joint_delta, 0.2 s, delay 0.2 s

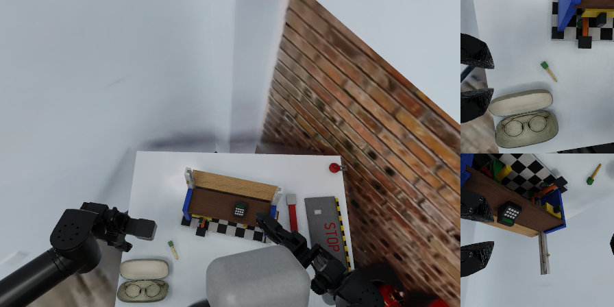R joints 33 -53 14 -150 57 6 23, 321 -55 229, 66 66 -37, 33 19 93, 27. L joints -90 99 -104 -145 0 37 -75, 261 333 173, -5 -9 -99, -98 18 4, 28. Camera 75 47 1248, 41 -1 -91, 1 -100 2

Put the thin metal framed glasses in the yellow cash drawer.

R614433290439365522551499 L515438486501512596460500
